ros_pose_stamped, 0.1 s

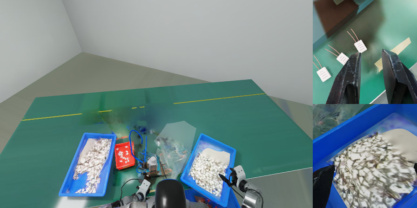R 205 -366 217, 72 37 -59, 39 -91 -9, 82. L 142 108 35, 53 -36 -77, -50 -87 7, 18. Camera -49 69 1094, 67 -1 -74, 1 -100 2
right_pose: {position: {x: 0.2048, y: -0.3655, z: 0.2169}, orientation: {x: -0.878, y: -0.161, z: -0.432, w: 0.130}}
right_gripper: {position: 0.0822}
left_pose: {position: {x: 0.1423, y: 0.1077, z: 0.0346}, orientation: {x: 0.911, y: -0.231, z: 0.320, w: 0.117}}
left_gripper: {position: 0.0183}

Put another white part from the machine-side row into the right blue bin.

right_pose: {position: {x: 0.2048, y: -0.3654, z: 0.2168}, orientation: {x: -0.878, y: -0.161, z: -0.433, w: 0.130}}
left_pose: {position: {x: 0.1424, y: 0.1189, z: 0.0353}, orientation: {x: 0.932, y: -0.169, z: 0.308, w: 0.090}}
left_gripper: {position: 0.0180}
